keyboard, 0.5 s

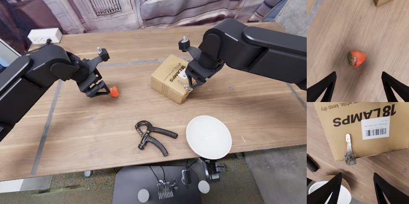R 152 368 292, -3 100 4, 75 0 66, 53. L -185 409 304, 37 90 23, 54 0 -84, 76. Base. Camera 501, 0 87 49, 100 0 0

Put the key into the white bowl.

R> a10 w2 k2 l2 x1 L> f4 w2 k1 e1 j2 x1
